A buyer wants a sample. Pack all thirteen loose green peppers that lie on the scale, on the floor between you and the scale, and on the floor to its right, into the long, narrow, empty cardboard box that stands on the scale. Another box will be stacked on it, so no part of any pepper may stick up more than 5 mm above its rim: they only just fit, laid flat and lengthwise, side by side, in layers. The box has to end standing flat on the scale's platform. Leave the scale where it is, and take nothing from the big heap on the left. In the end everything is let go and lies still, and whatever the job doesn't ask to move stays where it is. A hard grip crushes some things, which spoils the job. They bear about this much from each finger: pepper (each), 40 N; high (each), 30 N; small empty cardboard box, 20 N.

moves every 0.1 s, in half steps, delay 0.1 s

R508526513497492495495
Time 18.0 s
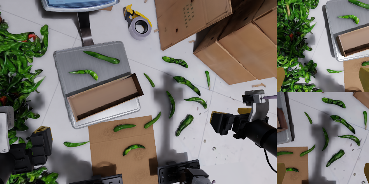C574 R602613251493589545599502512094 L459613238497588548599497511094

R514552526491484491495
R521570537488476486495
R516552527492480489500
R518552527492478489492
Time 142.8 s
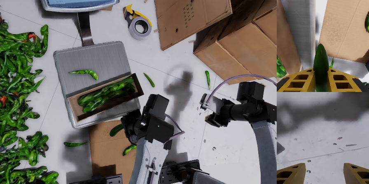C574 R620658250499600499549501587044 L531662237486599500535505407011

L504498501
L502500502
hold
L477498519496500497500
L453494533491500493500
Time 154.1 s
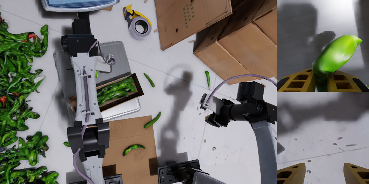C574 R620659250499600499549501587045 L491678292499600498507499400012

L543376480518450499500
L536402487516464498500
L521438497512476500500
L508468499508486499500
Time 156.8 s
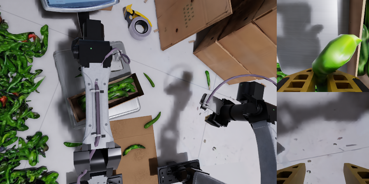C574 R620659250499600499549501587045 L501663286498600505532505405012

L564502437496480497506
L556506436494478497500
L556508438492478497500
L558512436492476497500
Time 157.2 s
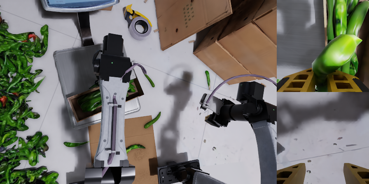C574 R620659250499600499549501587045 L512662277498600504538504407012

L553512443494478497500
L539528453494476497500
L526546463493474495500
L512560472492478497500
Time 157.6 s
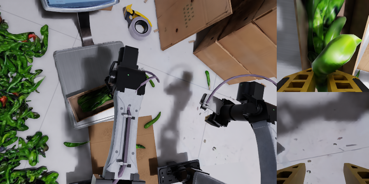C574 R620659250499600499549501587045 L520663270499600503546503411012

L506562477492486497500
L505552481494492497500
L503548482492496497500
L503542482492498497500
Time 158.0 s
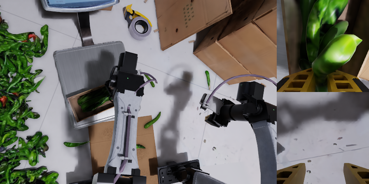C574 R620659250499600499549501587045 L521670269499600503552503415012

L503542482492498497500
L503542482492498497500
L503540480490498497500
L503534480490498497514
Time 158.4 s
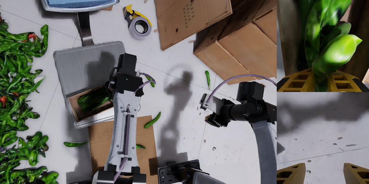C574 R620659250499600499549501587045 L521673270499600504552504415012

L503532480490500497508
L503532482490500497500
L503532480490500497500
L503530482490500497500
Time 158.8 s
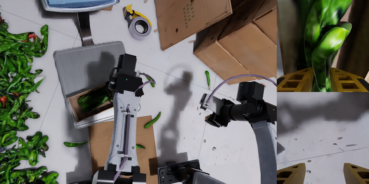C574 R620659250499600499549501587045 L521673269499600504552504415020

L503530480490500499500
L502524484492500499500
L501498494494500499500
L502472500
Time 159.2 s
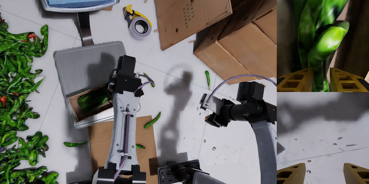C574 R620659250499600499549501587045 L521675268499600502552502415020

L503432507
L503400519
L504420525509500497500
L503454523510500498500
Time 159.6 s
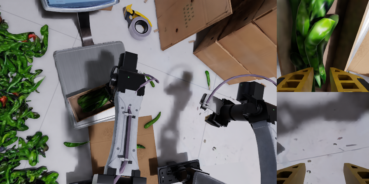C574 R620659250499600499549501587045 L521666266499600496553497415020

L500478514506500499500
L501482510
L500482512
L500482512506500499500
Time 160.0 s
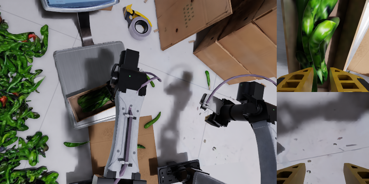C574 R620659250499600499549501587045 L522664267500600498553498415020

L499486510
L499492506
L499492504
L499494504
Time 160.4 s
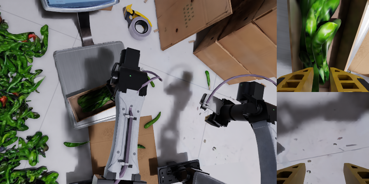C574 R620659250499600499549501587045 L522663268500600499553499415020

L498496502
hold
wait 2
R486510496500490500500 L473494488500494500505
R473522492500480500500 L447490476500490502505
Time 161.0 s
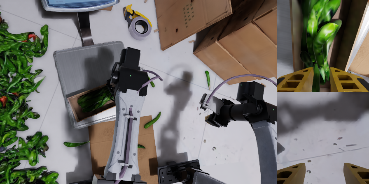C574 R620659250499600499549501587045 L522662269500600500553500415021

R462532486500472500500 L423486462500486502500
R465520489502474500500 L433486464500488502500
R465514491504474499500 L433488462500490502506
R463514492506472499500 L432492455498490502506
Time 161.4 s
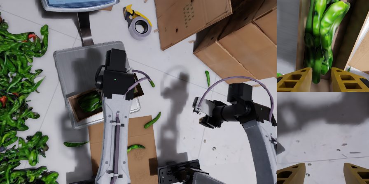C574 R615664248499600496540504591045 L512660266501600501559500419025

R455522489504466499500 L417492449496488501500
R467516489504474499500 L435494460498492502500
R467514489504474499500 L437494458498492502506
R465516491504472499500 L436496454496492501506
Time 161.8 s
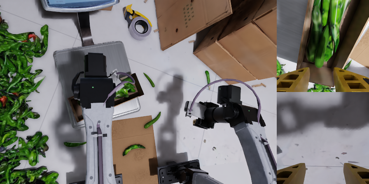C574 R610669246499600496528504596045 L501658261500600501565501424031

R457522490504466499500 L421494448496488501500
R467516491504472501500 L438494456496492501500
R467516489504472501500 L440494455496494501506
R465518491506470499500 L436496454496492501506
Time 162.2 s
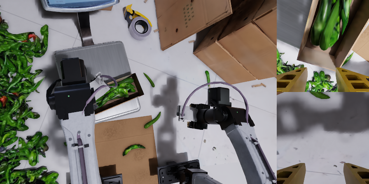C574 R604673245499600496515504599045 L490656256500600501571500429036

R455524487504466501500 L423494448496488501500
R467516489504474501500 L442496455498492502500
R467516489504474501500 L444496455496494501505
R463520490504472501500 L440494453496494501505
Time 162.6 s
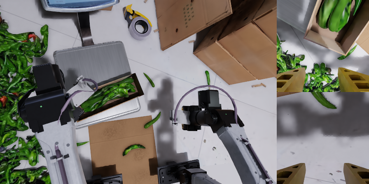C574 R599677243500600497501503600045 L479654252500600501576500435042

R455524487504466501500 L425494448496490501500
R467516489502474500500 L441492461498494502500
R468518487502474500500 L441488465499494504500
R465524489502472500500 L434482466501492504500
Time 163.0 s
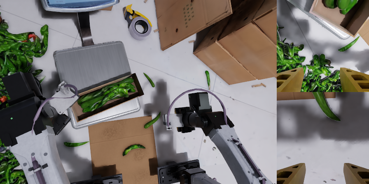C574 R593681242500600498487502599045 L469654245501600498580498440045

R458532484500468500500 L419480462501488504500
R468524485500474500500 L436484470501492504500
R468528483498474500500 L438490470499494504500
R468530485498472500500 L438494470496494501500
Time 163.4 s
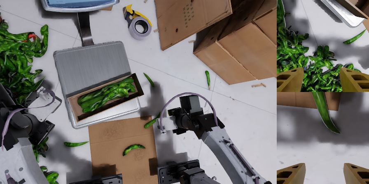C574 R587685241500600499474500597045 L459650240500600501584500446045

R466532483496472499500 L432496468496492501500
R472530484496476499500 L437504472496494501500
R480522487498482500500 L459510480494498501500
R480520487498482500500 L476510486494500499500
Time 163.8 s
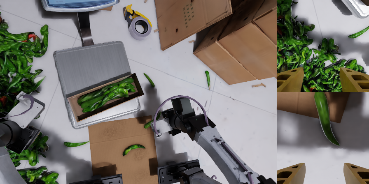C574 R583689240500600499463501593045 L450647236499600502587501451045

R478520487498480500500 L487512492494502499500
R478522487498480500500 L489512492494502499500
R480522485496482499500 L489512492
R484520485496484499500 L489512492
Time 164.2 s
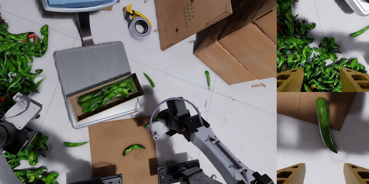C574 R580691239500600499456500590045 L448647236500600501587501451045

R484518487498486500500 L491512493
R484516487498486500500 L495506495
R484516487498484500500 L496502497
R488514488498488500500
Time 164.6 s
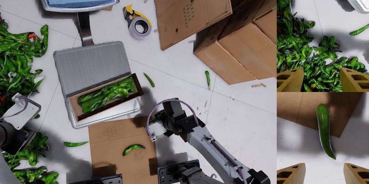C574 R577693238500600499451501587045 L447649235500600499587500450045

R494510489498492500500
R497508491498494500500
R497508491
R497508491
R497508491
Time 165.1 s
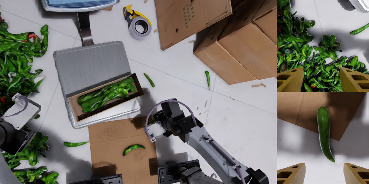C574 R577694238500600499449501586045 L447649235500600499587500450045

R497504493
R497502495
hold
hold
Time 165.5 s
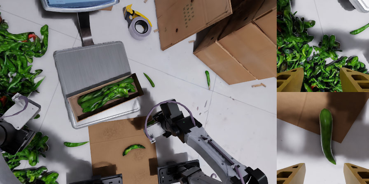C574 R576694237500600498447501585045 L447649235500600499587500450045

hold
hold
R495524503
R493550505
R496570497
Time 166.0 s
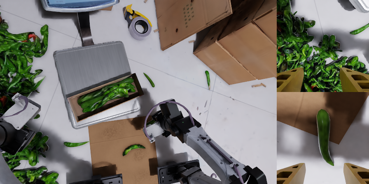C574 R575697238499600500447499585045 L447649235500600499587500450045

R501576490494502497500
R503560492496502497500
R505546493
R503530494498504498495
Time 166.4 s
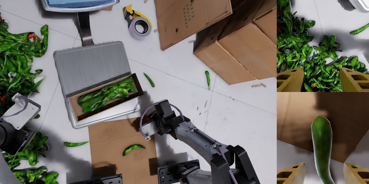C574 R575708238500600499446501584045 L447649235500600499587500450045

R503520496498504498495
R502510498498504498492
R504504501498504498492
R502502502500504498492
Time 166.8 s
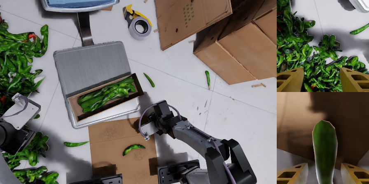C574 R575712237500600498446502584037 L447649235500600499587500450045

R502502502500504500492
R502500502500504500492
R502500502500504498492
R502500502500504500492
